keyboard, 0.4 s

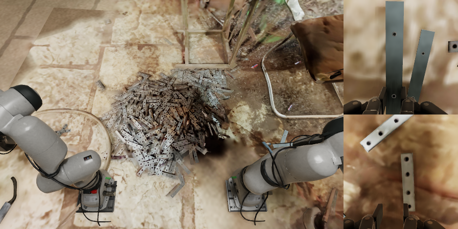R 731 1163 251, 1 100 0, 36 0 -93, 33. L -879 1154 396, 0 100 0, 100 0 7, 23. Camera 1214, -1 90 44, 100 1 0

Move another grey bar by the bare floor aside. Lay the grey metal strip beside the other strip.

R> a9 r17 w51 e6 x1 L> a24 f6 s9 e5 x23
